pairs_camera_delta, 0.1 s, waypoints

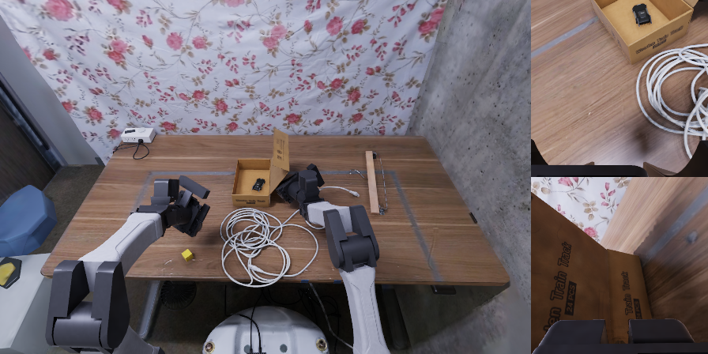R 29 37 1049, -46 -37 81, 46 68 57, 0. L -231 150 880, 26 7 96, 85 46 -26, 52. Camera 837, -2 -70 -71

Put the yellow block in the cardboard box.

R: position x=+1 y=+0 z=+0 rotation rx=+0.2 ry=+0.2 rz=+0.2 grip=+1 | L: position x=-36 y=+56 z=-24 rotation rx=+1.1 ry=+2.2 rz=+1.6 grip=+1
